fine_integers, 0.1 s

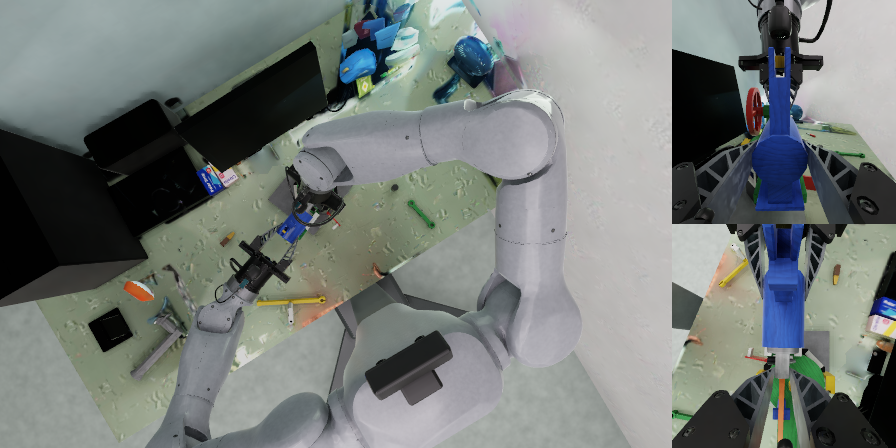R 355 4 191, -10 25 -96, 93 37 -1, 14. L 321 87 169, 38 -93 1, -93 -38 1, 46. Camera 247 5 1154, 4 -2 -100, -50 -87 0
35452,377,19092,-16344,-24018,-2159,1364,32099,8653,16942,14857,-9918,14893,4604

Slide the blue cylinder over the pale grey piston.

35467,393,19013,-16358,-24067,-2251,2433,32073,8678,16921,14859,-9941,14876,0
